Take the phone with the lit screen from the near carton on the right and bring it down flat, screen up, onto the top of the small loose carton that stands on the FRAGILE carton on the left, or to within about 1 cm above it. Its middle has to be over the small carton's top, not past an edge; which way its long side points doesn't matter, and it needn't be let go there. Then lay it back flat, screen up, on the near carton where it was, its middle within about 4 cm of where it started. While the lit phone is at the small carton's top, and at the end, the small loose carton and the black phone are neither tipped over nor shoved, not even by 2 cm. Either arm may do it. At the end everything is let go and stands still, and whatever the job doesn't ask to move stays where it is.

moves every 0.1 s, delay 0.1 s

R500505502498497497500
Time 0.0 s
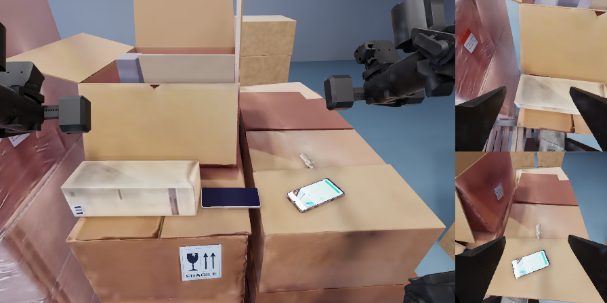C534 R565554381488561578599501514086 L413559361491565576599500512086

R500510504496494493500
R500518507493488487500
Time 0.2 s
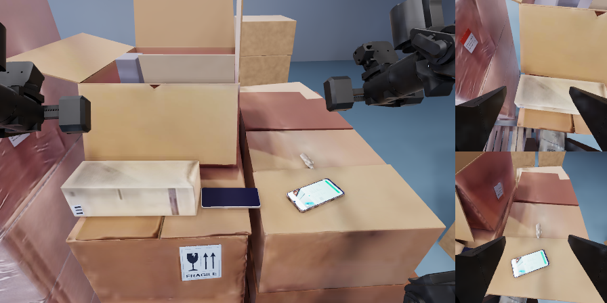C534 R566556381488564576598497518086 L413559361491565576599500512086

R500525510491484484500
R500533511488478481500
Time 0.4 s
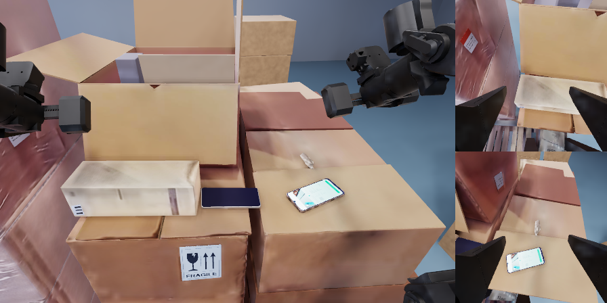C534 R566561383487569571595488529086 L413559361491565576599500512086

R500535511487475480500
R501537509487472481500
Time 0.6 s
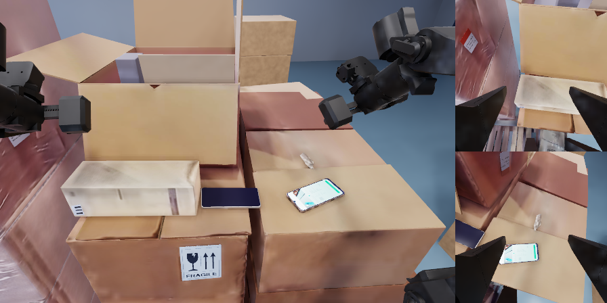C534 R566568385486578561586479547086 L413559361491565576599500512086

R501537509487471484500
R502538507487470486500
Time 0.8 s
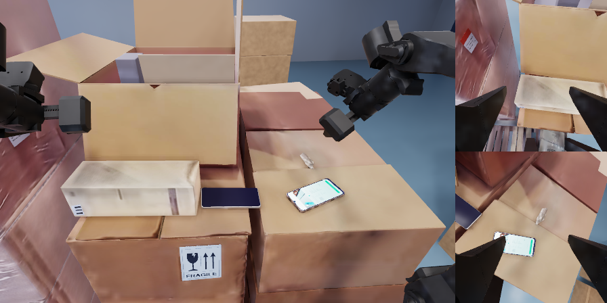C534 R566576387483585551572475565086 L413559361491565576599500512086

R502538505488469488500
R502539502488467491500
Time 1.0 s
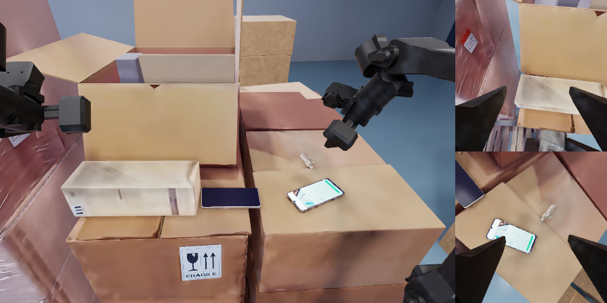C534 R566584388481590539554476581086 L413559361491565576599500512086

R502538501489466493500
R503538500490466496500
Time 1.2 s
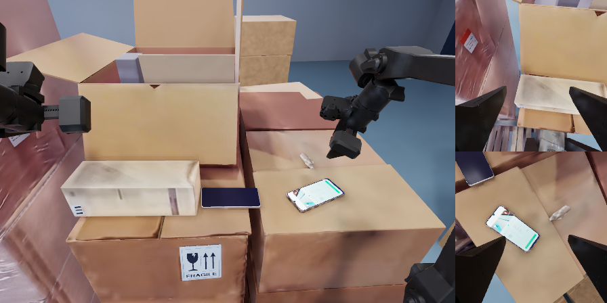C534 R567592388477594527532482593086 L413559361491565576599500512086

R503537499490466498500
R502537497491466502500
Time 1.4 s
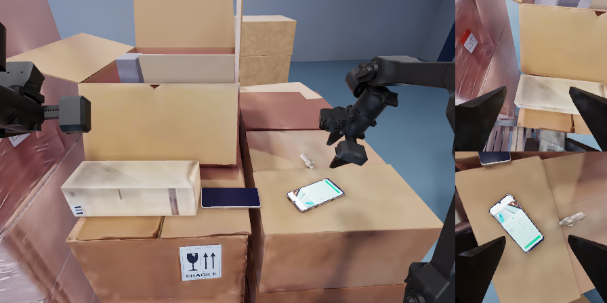C534 R568600388473595514510488599086 L413559361491565576599500512086

R502536496492465504500
R502533494493469507500
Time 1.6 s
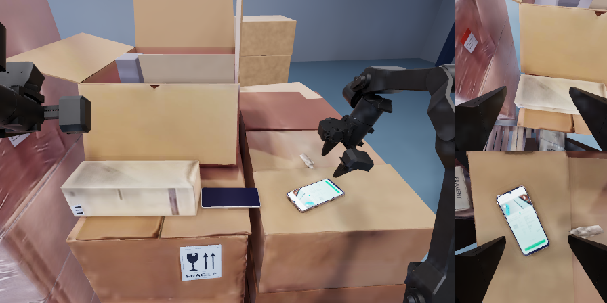C534 R568607387468595501486494599086 L413559361491565576599500512086

R502529494494472508500
R500520496497480507500
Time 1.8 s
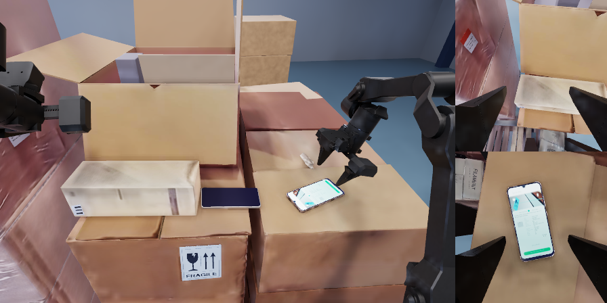C534 R568613386464593490467497594086 L413559361491565576599500512086

R501514497498486505500
R500506499499494503500
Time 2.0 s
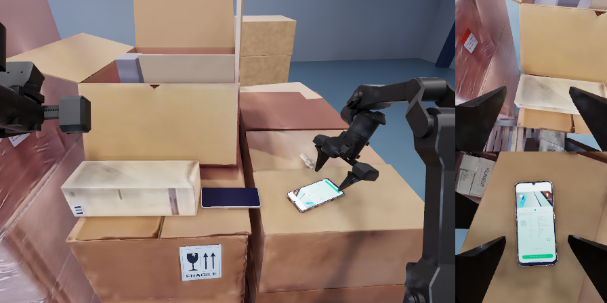C534 R568616385462591486457496590086 L413559361491565576599500512086

hold
hold
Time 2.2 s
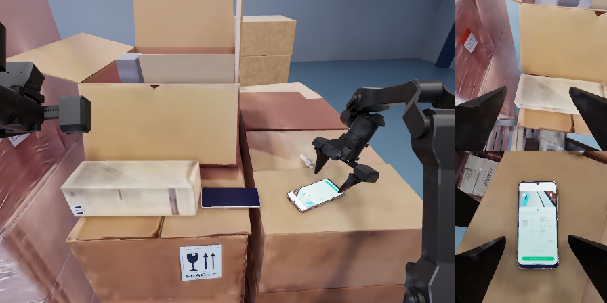C534 R568617385461591484455496589086 L413559361491565576599500512086

hold
R499505502501500499500
R497512502502500499500
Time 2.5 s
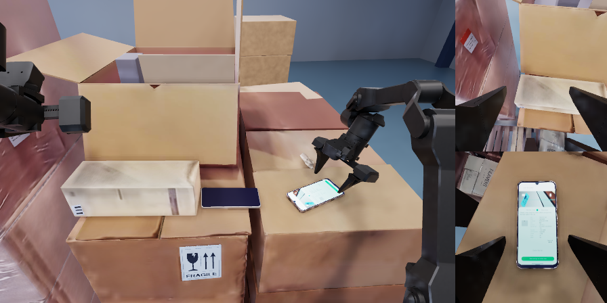C534 R568617385461591484455496589086 L413559361491565576599500512086

R498518502
R499521501
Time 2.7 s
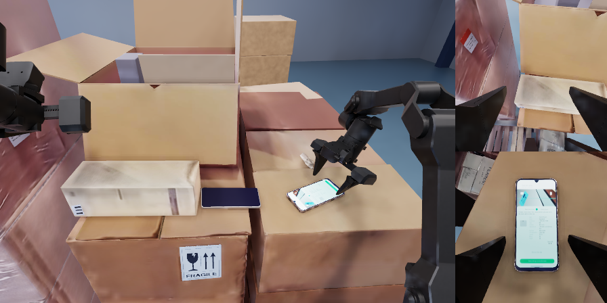C534 R568621386462591486455495589086 L413559361491565576599500512086

R500516501
R499512500
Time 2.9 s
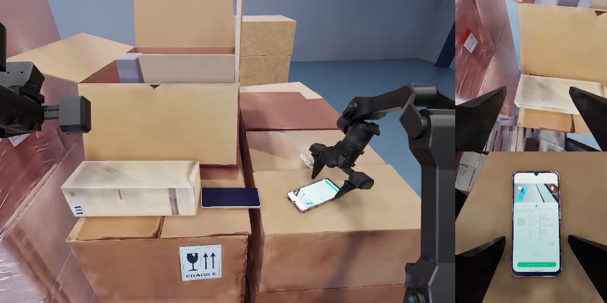C534 R568625386461591486455495589086 L413559361491565576599500512086

R500507501
R500505500
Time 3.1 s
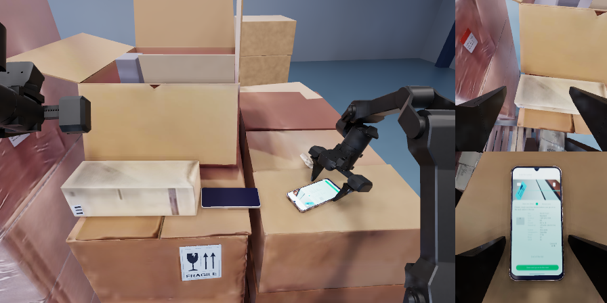C534 R567626386462591486455495589086 L413559361491565576599500512086

R501502500
hold
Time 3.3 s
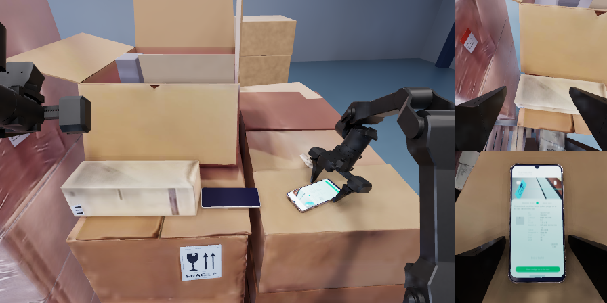C534 R567627386462591486455495589086 L413559361491565576599500512086

hold
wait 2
R500500500500500500460
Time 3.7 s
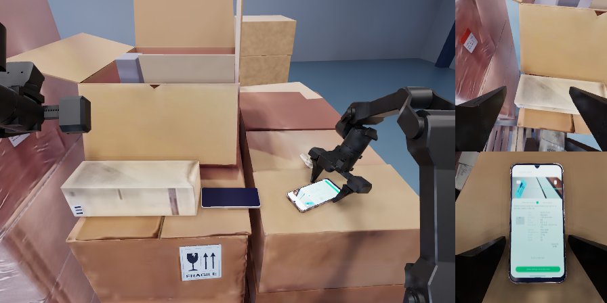C534 R568627386462591486455495589086 L413559361491565576599500512086

R500500500500500500460
R500500500500500500460
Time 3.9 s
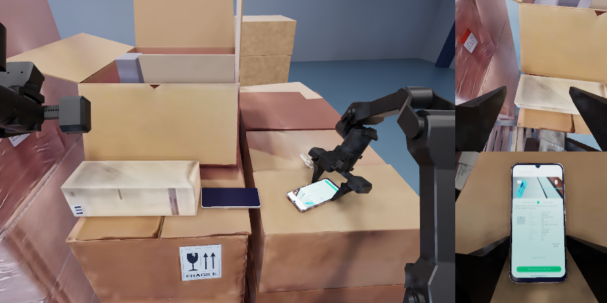C534 R568627385462591486455495589071 L413559361491565576599500512086

R500500500500500500460
R499497500501500500460
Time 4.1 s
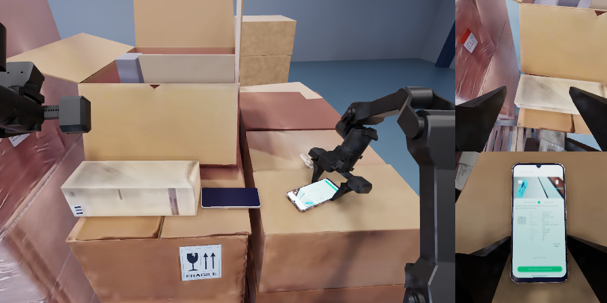C534 R568627385462591486455495589071 L413559361491565576599500512086

R500495500500500500460
R499484499
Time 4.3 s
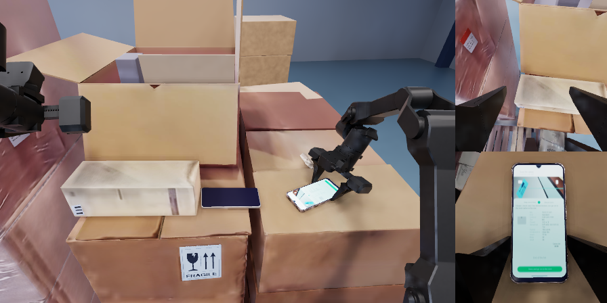C534 R568626386462591486455495589070 L413559361491565576599500512086

R498474499500501500490
R489460496500507501490
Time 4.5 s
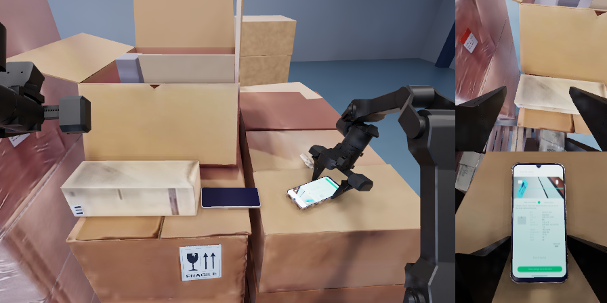C534 R567621385462591486456495590070 L413559361491565576599500512086

R480450494499512501490
R464450490499520501490
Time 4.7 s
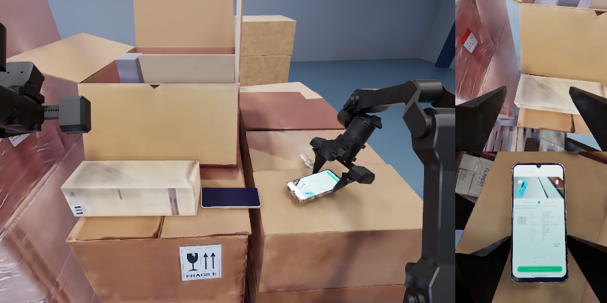C534 R564612385460591489463496593070 L413559361491565576599500512086

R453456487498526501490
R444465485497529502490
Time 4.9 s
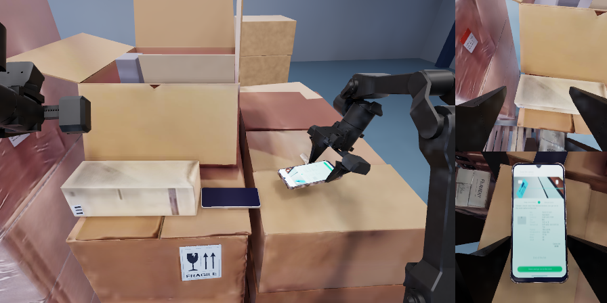C534 R554603382459591494480497598058 L413559361491565576599500512086

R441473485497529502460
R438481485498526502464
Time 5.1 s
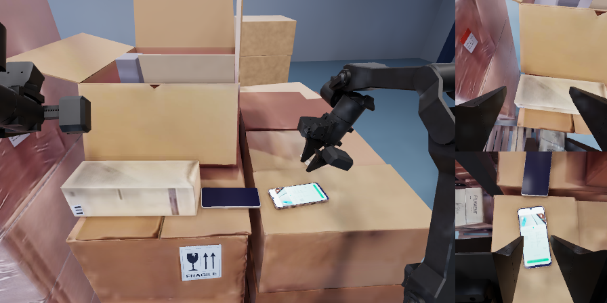C534 R543597379457590501500499600015 L413559361491565576599500512086

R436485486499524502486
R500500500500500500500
